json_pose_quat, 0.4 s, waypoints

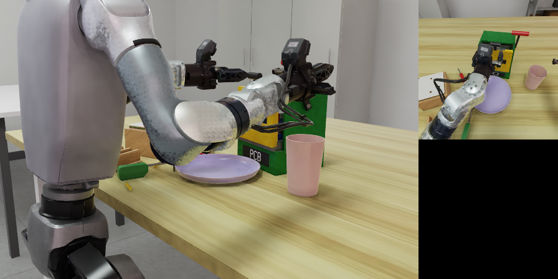R 371 -224 249, 97 -3 25, 4 100 -1, 0. L 375 21 227, 96 -26 -1, 26 96 1, 62. Camera -265 -676 291, 61 76 -22, 78 -62 0
{"right": {"position": [0.371, -0.224, 0.249], "rotation": [0.791, 0.008, 0.611, -0.018], "gripper": 0.000}, "left": {"position": [0.375, 0.021, 0.227], "rotation": [0.699, 0.100, 0.703, -0.089], "gripper": 0.062}}

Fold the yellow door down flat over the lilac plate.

{"right": {"rotation": [0.791, 0.008, 0.612, -0.019]}, "left": {"position": [0.421, 0.005, 0.225], "rotation": [0.697, 0.091, 0.705, -0.093]}}
